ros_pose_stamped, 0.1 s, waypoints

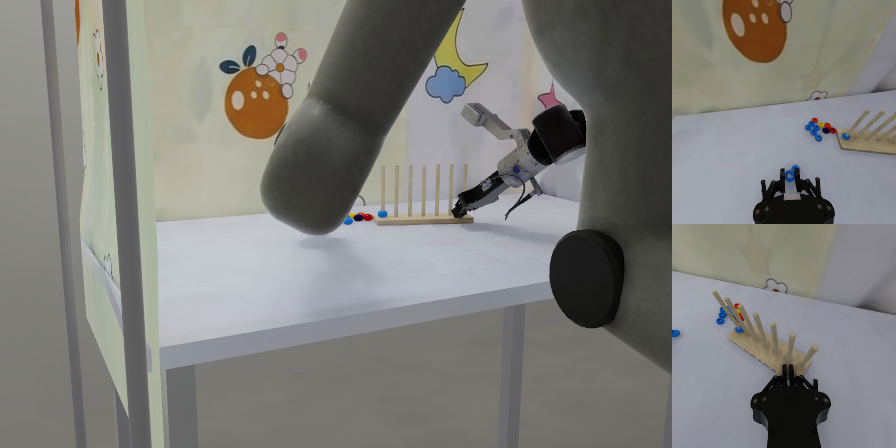R 531 -153 22, 78 19 -60, 24 -97 0, 3. L 537 136 39, 78 -14 -61, -18 -98 0, 17. Camera -563 626 271, 88 -42 -20, -43 -90 0
right_pose: {position: {x: 0.5311, y: -0.1534, z: 0.0222}, orientation: {x: -0.887, y: -0.111, z: -0.445, w: 0.053}}
right_gripper: {position: 0.0033}
left_pose: {position: {x: 0.5374, y: 0.1357, z: 0.0394}, orientation: {x: 0.894, y: -0.079, z: 0.438, w: 0.039}}
left_gripper: {position: 0.0173}

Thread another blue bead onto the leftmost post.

right_pose: {position: {x: 0.5278, y: -0.1538, z: 0.0165}, orientation: {x: -0.892, y: -0.109, z: -0.436, w: 0.051}}
right_gripper: {position: 0.0034}
left_pose: {position: {x: 0.5400, y: 0.1265, z: 0.0426}, orientation: {x: 0.893, y: -0.080, z: 0.440, w: 0.041}}
left_gripper: {position: 0.0036}
